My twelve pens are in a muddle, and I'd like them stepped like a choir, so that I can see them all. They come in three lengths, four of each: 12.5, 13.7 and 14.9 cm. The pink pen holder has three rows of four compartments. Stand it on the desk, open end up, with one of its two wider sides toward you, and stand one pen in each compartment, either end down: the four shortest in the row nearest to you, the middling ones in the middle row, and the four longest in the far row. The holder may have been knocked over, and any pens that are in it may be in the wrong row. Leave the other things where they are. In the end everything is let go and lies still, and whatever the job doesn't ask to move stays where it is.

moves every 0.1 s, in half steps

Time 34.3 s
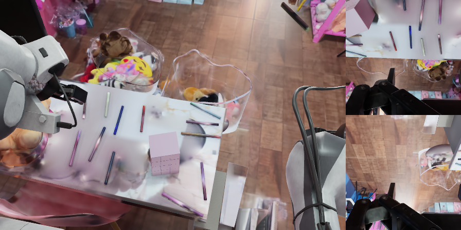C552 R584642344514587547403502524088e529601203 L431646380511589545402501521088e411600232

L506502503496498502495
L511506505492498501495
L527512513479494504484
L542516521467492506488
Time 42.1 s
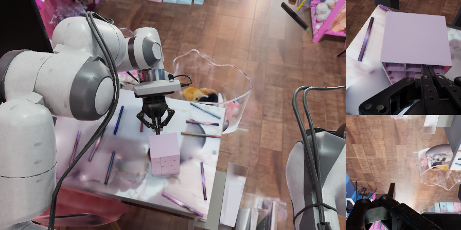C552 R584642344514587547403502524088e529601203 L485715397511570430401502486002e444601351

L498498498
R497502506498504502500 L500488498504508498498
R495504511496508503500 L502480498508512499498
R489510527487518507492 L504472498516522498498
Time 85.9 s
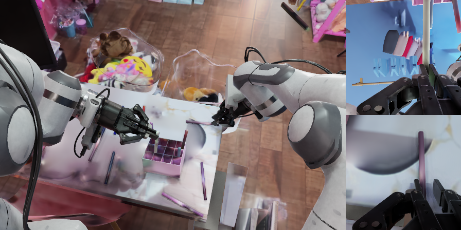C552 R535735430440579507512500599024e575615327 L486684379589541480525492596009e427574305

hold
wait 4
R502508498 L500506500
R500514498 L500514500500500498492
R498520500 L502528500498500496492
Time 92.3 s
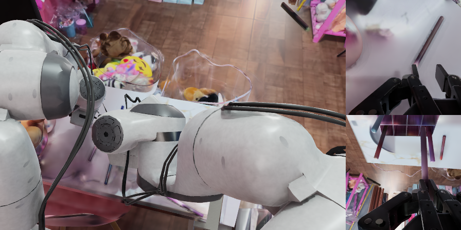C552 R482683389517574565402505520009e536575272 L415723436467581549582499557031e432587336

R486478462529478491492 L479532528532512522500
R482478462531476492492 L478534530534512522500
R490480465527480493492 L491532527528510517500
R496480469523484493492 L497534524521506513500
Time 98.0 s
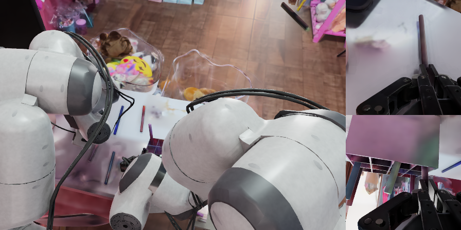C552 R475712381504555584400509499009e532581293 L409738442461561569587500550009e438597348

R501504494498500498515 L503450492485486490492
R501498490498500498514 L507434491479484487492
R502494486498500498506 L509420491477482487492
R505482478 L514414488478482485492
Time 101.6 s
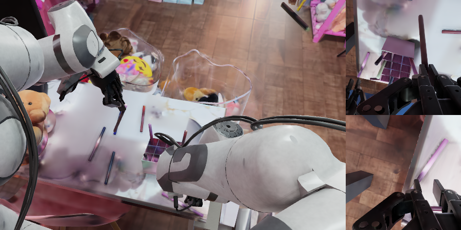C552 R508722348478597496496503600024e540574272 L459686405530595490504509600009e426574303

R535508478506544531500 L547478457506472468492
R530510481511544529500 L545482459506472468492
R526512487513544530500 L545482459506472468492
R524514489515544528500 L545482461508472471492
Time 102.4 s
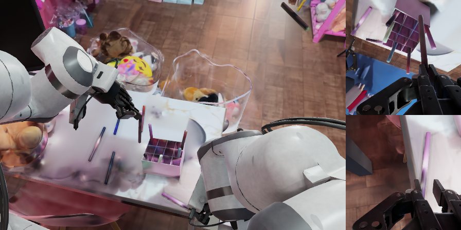C552 R513728344451584522541500591024e542574275 L472684396556583501480512597009e421573291

R519522496507520511500 L517484478508486485492
R516520498505514509500 L514486484510490487492
R516520500505512507500 L514486488510490487492
R518520500505512507500 L513486490509492489492
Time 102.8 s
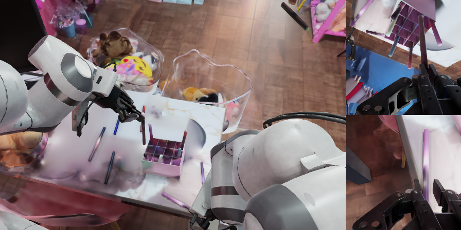C552 R513731343448581527547501588024e542575279 L474683394560580504476513596009e420573288

R518516502505510505500 L509488491507494491492
R518516502504508502500 L509488491507494491492
R518518504504508500500 L509486491507494489492
R517516506504506500500 L509488491509494489492
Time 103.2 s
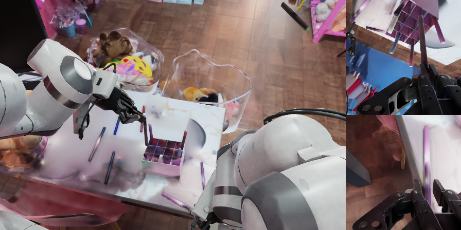C552 R513733342447580528549501587024e542576282 L475683393562579505474514596009e419573287

R517512506504506500500 L507488493509496491492
R517508506502506500500 L505488495509496493492
R517504508502506500500 L503488494509498495492
R515502508504506500500 L502488496509498495492
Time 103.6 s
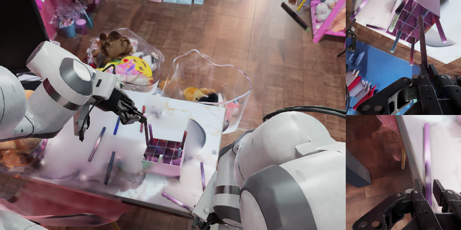C552 R513734342447580528549502587024e542576284 L476683393563578506474513596009e419574286

R515500508504504498500 L502488496509498495492
R515500506504504498500 L503490494506498497492
R514500504 L503492494
R510502501 L500496496
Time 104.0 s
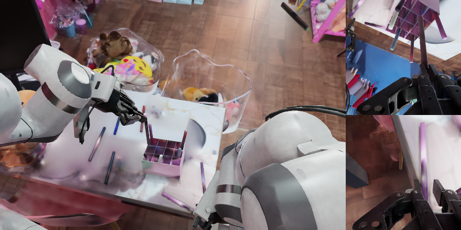C552 R515734343448580530550500587024e542576284 L476682392564576509473511596009e417574284

R506502499 L500498500
R500502498
L500502504
L502502504
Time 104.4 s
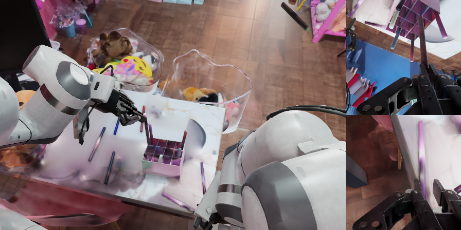C552 R516734343448580531551500586024e543577285 L476681392564576510473511596009e416574283

L502502504
L502502504
L502502504
L500502504
L500502504
R498506498 L500510504
R498514498 L502518502500500498492
R498520498 L502528500
R500524500 L500538498
R500522504 L498544496
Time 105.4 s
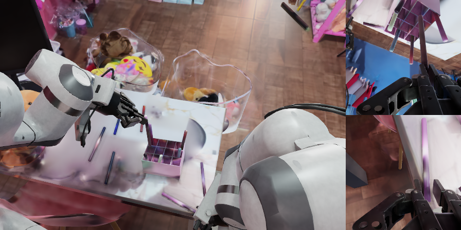C552 R515736342448580530550500586024e542577287 L476685392565576510473511596009e417574286

R501520506 L498544496
R503516508 L498544496
R505514509 L498546496
R505510509500502500495 L500554496
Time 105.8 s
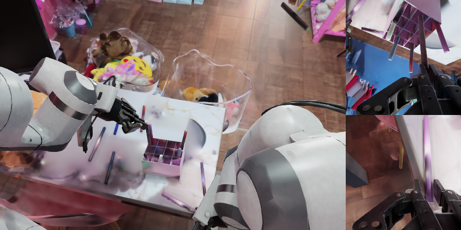C552 R515738342448580530550500587024e542578290 L476690392565576510473511596009e419573290

R505508509500502500495 L501562494
R505508505500502500478 L501570494
R506508503498500500481 L501576494
R506508503498500500485 L498570496
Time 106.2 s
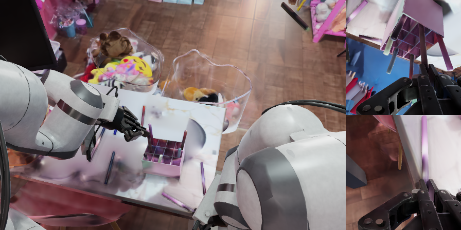C552 R515738343448579531550500586009e542578290 L477700391565575510473511596009e422573297

R506506503498500500492 L498562498
R506506503498500500492 L498542500
R506506501498500500492 L500526504
R504498500 L501510508
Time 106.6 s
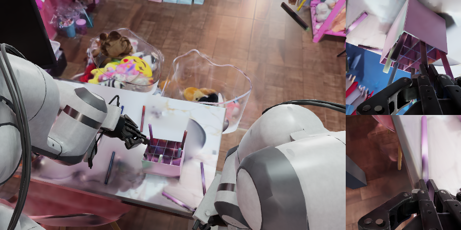C552 R515738343448579531551500586009e542578290 L477708390564576509473511596009e425574303

R504490498498496498492 L501502508
R504474498497486494492 L501498508502500498515
R502458498495480489492 L501498506502500498515
R502444502496470483492 L499494506502500498514
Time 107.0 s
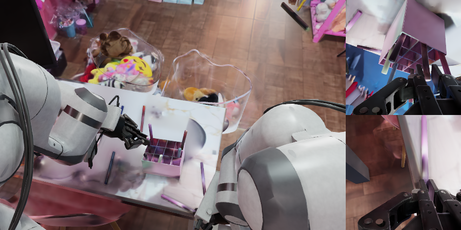C552 R515738343447581525543501590009e543578289 L476708390564576510473511596021e426574303

R499430506496462479492 L498488504500500498505
R495422505499458478492 L494480503
R493420507499456476492 L490470501
R491420505501456474492 L486466498500498502500
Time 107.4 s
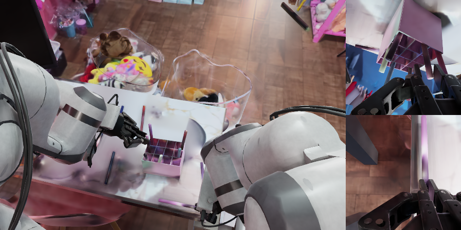C552 R516731344450586511523501597009e543576281 L476707391564576510473510596024e425574303

R492422501503454474492 L482460496498496504500
R490424503505454476492 L478460497495492507500
R487422505507454479492 L474464497493490511500
R486422512509454479492 L470474498492486517500
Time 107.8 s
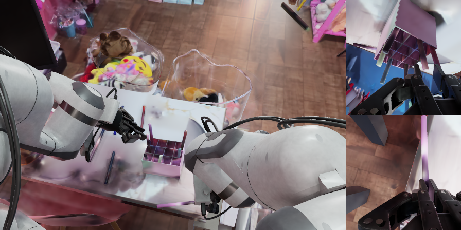C552 R515722345461592498493499600009e543574271 L474703393561578511470510595024e423574300

R486420516511454479492 L468484500489484521500
R485420520511454477492 L468492500489482525500
R483420520511454477492 L468498502487480527500
R485420520511454477492 L467500504487478527500
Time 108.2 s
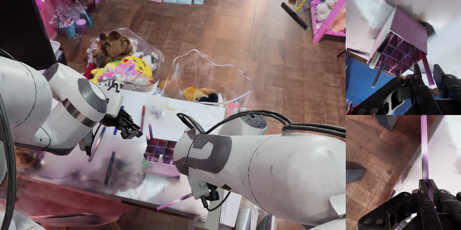C552 R513714349472596494467497594009e543573265 L470703395550586512462510592024e423573298

R485422520511454477492 L467500508487478529500
R485424522513454477492 L464502514487476529500
R485426522513452477492 L462504518487476529500
R483432526517452480492 L459508523485476528500
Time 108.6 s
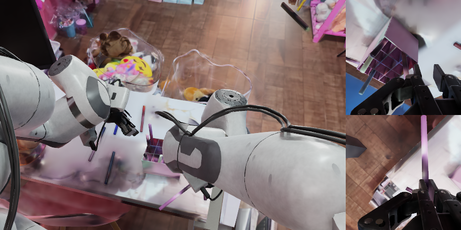C552 R511705353484598493445497583009e542573261 L466703397537592511452509587024e425573298

R483436528520450484492 L457514525483476528500
R482442532524448487492 L454520529481476528500
R480446534525446489492 L454522527479476528500
R476448535527446491492 L455522525477478527500
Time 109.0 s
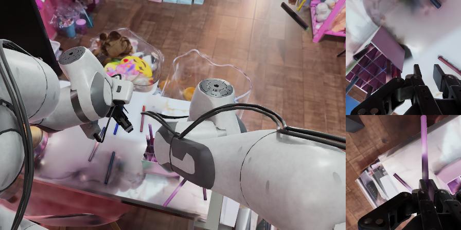C552 R510700358490600499425493566009e541573260 L460705401524597509442507581024e427574302

R471450539529446491492 L455522525477478527500
R469452539529446491492 L455520525475478527500
R467452538531446492492 L455520525475476527500
R465450538531446492492 L453522525474476529500
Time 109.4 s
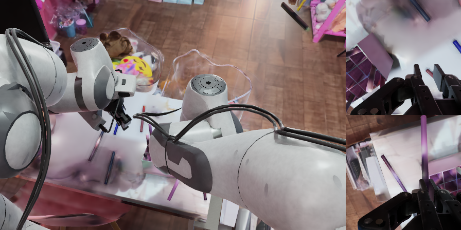C552 R507696365492599509411489544009e541573259 L456708405512599501433507574024e429575309

R465450538531446492491 L451522524474476529500
R465448538531446492491 L451524524472476529500
R465448538531444494491 L449524526473476527500
R465448538531444494491 L446524528471476527500
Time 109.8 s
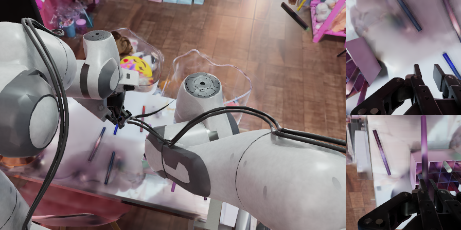C552 R504692371492598519402488517009e541573259 L451711408502600491426507566024e432578318

R467448538531444494491 L444524528471476527500
R467448538531446494491 L442524527471476527500
R465448540531446494491 L442524529471476527500
R463452538529446495491 L442524527471476527500
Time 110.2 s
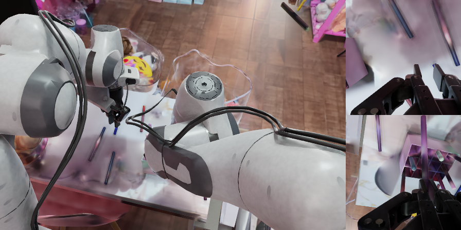C552 R501687377488595529401491489009e542573259 L446715412494598479419507558024e435583328

R463456538528444499491 L442524529471476527500
R461464536528444505492 L442524527471478527500
R460468535525446513491 L442524527471478527500
R460472533522446517492 L445522526469478526500
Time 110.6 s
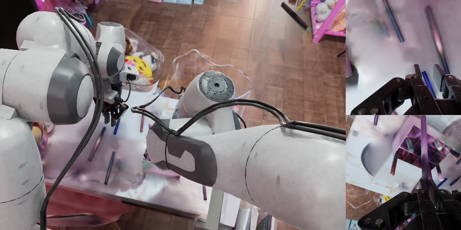C552 R499684382477591534408491462009e545573262 L442719415488593466413507549024e438590339

R460474533522446519491 L447522524469478526500
R458472535524446519491 L451522520469478526500
R457472537524446519492 L455522519469478524500
R455472537524446519492 L460524515467478522500
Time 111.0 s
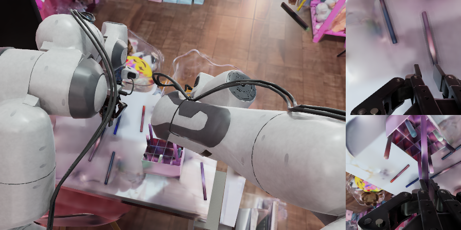C552 R496684386460585534422487439009e547573268 L438724418484586452408505540024e441599350

R454472535522446521492 L462524514467476520500
R454470535522446521492 L464526512470476519500
R456468535522446521492 L468526512470476519500
R456468535520448520491 L475524511474478515500
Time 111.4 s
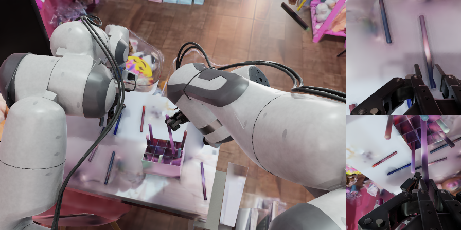C552 R493683391444578528442487419009e546574274 L435729419482578440405502532024e442611358

R456470533518452518492 L479522510478482512500
R460474527516460516491 L481516508485486508500
R461476526514466514492 L481508504487486507500
R463476522514468514492 L482502502489488507500
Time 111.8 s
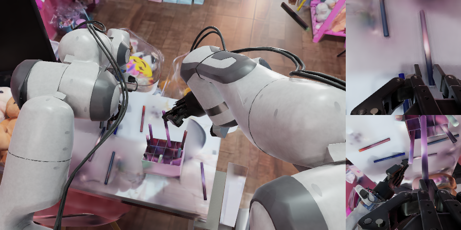C552 R491682394435573521459489410009e544575280 L434733420482574435404501529024e442619363

R465474520512470514492 L482500500489488505500
R470474519510474513492 L482500498491488505500
R474474517511478511492 L482502498491490505500
R476474513507486509492 L482496496491490505500
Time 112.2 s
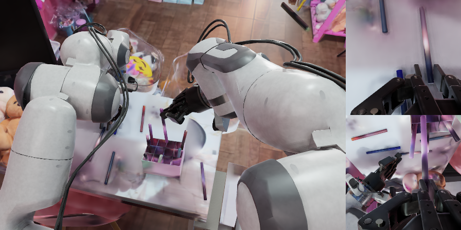C552 R489682396429569514472491404009e541577285 L434736421482573434404501527024e441623365

R477474507505492509492 L485492494494490503500
R477474503505496507492 L485488494494492503500
R478472499503496506492 L485484492494492503500
R478472497503496506492 L485484492494492503500
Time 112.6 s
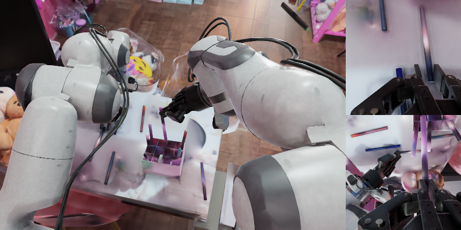C552 R489682397428568513474492404009e541577286 L433736422482572433404501527024e441624366

R480474498503498504492 L485484490494492503500
R486482496 L487488494496492503500
R491488495 L491494495498494502500
R495492493 L496498498
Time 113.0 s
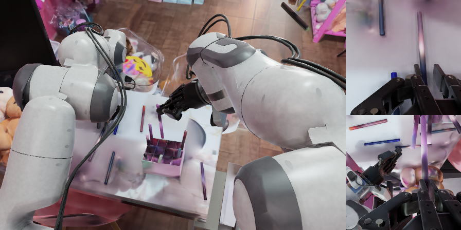C552 R487679398427567514475493403009e541577286 L431734421484571431403500523024e440624366

R499496494
R501500494 L506500499
R501504494 L504500498
R501504494
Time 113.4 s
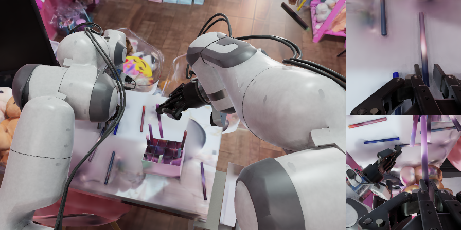C552 R486679397426566514476493403009e541577285 L432735421484571431403500523024e440624366

R502504496
hold
hold
hold
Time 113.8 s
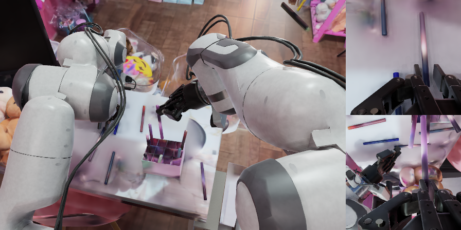C552 R486679397427567514475493403009e541577285 L432735421484571431403500523024e440624366

hold
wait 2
R500508502
R498516502
R498530502
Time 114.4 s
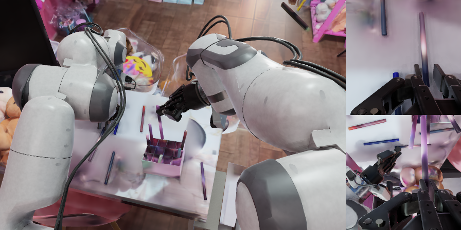C552 R487679397427567514475493404009e541577285 L432735421484571431403500523024e440624366

R498542502502500502492
R500550504
R499554506
R501554508
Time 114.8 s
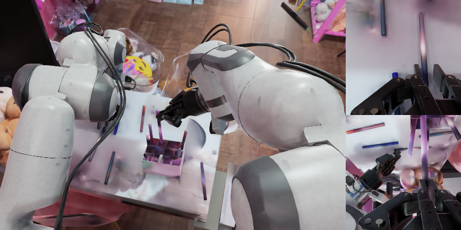C552 R486685396426566515474493404009e540578287 L432734421484571431403500523024e440624366

R501554510
R501560510
R501568508
R503580508
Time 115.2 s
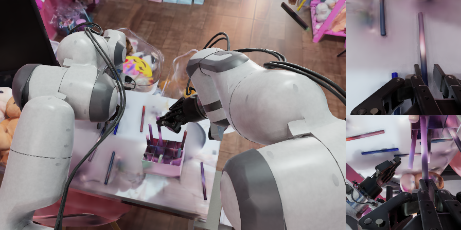C552 R486692395426566515474493404009e538579291 L431734421484571431403500523024e440624366

R503588506
R505582509 L500508500
R505574509 L498514500
R505554511 L498520500
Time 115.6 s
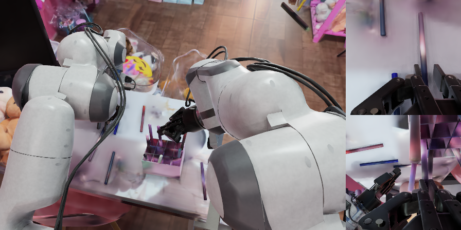C552 R486703394426566515474493404009e534582296 L431735420484570431403500523024e440624366

R502536514 L498526500
R502520516 L498528502
R500512516 L498530504
R500508516502498500514 L499526506
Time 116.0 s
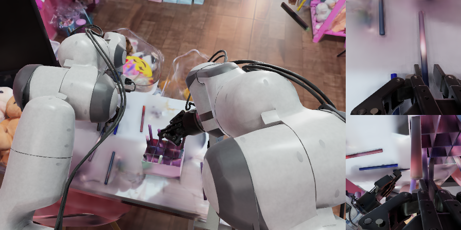C552 R487705394427566514474493404009e533583297 L431737420484570430403500523024e440625366

R500508516502498500514 L499522506
R506500517502498500514 L499518508
R510490515502498500506 L499516508
R519472510 L499514508502500498477
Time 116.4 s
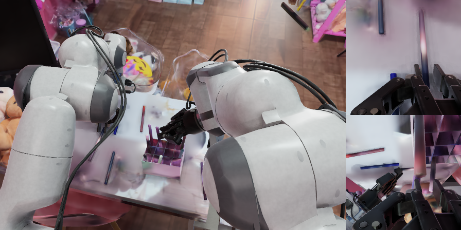C552 R487705395427566515474494404023e534582297 L431738419483570430403500523022e440626367

R526454505500496498500 L501514508502500498477
R527444493499488492500 L501514508502500498480
R528438485497484488500 L501514508502500498490
R525446477494476479500 L501514508502500498492
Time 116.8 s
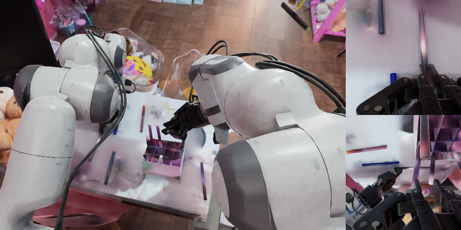C552 R491699395430570512480497402023e536581294 L431738419483570430403500523009e440626367

R525460473493470473500 L501512508502500498492
R524472469492464467500 L501504508502502498492
R524482467492462465500 L501496508
R524488465494462463500 L503470508511508495492
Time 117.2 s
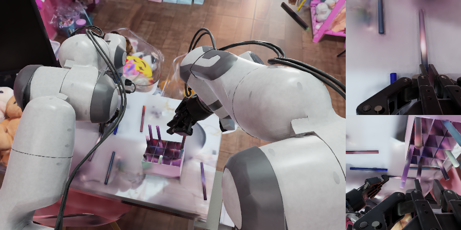C552 R495695391441581500497498400023e539579290 L431738420483570431403500523009e440625366

R524492465497462461500 L505444507515514494492
R527494463501464462500 L508416501523520491492
R529494461502466464500 L512390485525526489492
R524494467501474472500 L513390473521524490492
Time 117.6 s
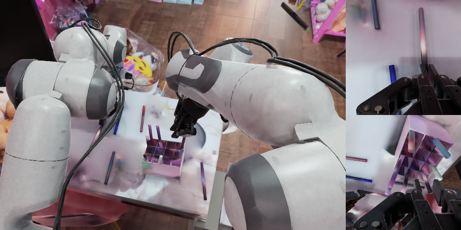C552 R498694387458591493516500401023e539578288 L432731425481579441405500532009e440616362

R526494465503476474505 L519384460522524488492
R531496461503476472505 L522388454522526486492
R529498459503478474500 L520400452520524488492
R527498459505478474500 L524400449520524486492
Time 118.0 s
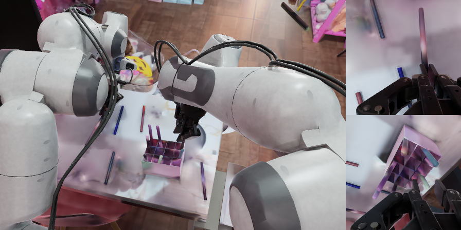C552 R501694384471595491530500405029e540577285 L435717425479586454409501542009e439601351

R527498459507476473500 L529398447520526484492
R529498461507478475500 L528404449520526486492
R529500461507478473500 L532400447522526485492
R531500461509476473500 L535400446522526485492
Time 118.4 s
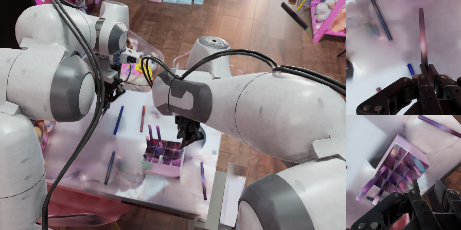C552 R505694379485598492543499410029e541576281 L440705423481592467415502553009e437589339

R528502465509478475500 L532408447520524484492
R529510463513476473500 L539412444520526482492
R531518461515474474500 L545416443521528478492
R529518463515480478500 L541432446517524480492
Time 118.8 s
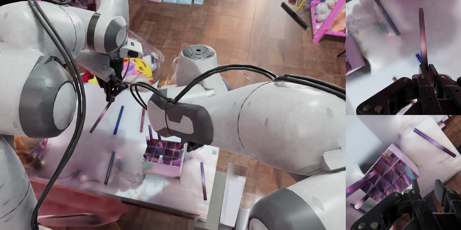C552 R508696376498600497555499417029e543575278 L446693420486597479423502564009e434581325

R529528461517478478500 L551438442517526476492
R533536462521476478500 L563442441517526472492
R528532465518480482500 L557454444513522475492
R529538461518478482500 L563450441513522473492
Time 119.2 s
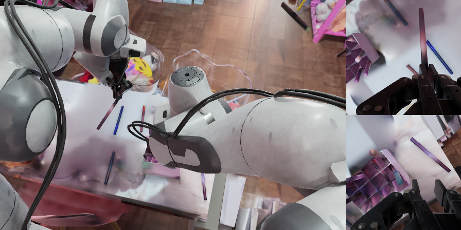C552 R511701372508599507566500425029e545574274 L454686417494599490433504574009e432576314

R531540461520474480500 L569448442516526470492
R530534467518480484500 L559454447513522473492
R532538466520478482500 L561450445513522471492
R536540466522476481500 L567448444516524470492
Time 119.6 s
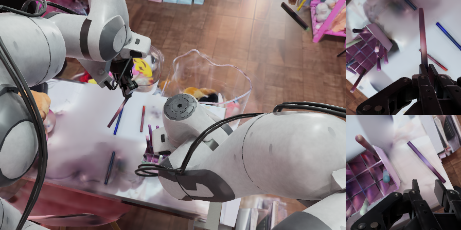C552 R514707368515597519576501435029e546574272 L463680413505600498443505582009e429574305

R534532472520480484500 L559456449513522473492
R532538468520478484500 L563454445513524471492
R534542470524474483500 L571454442514528467492
R529530477520482486500 L554464450509522473492
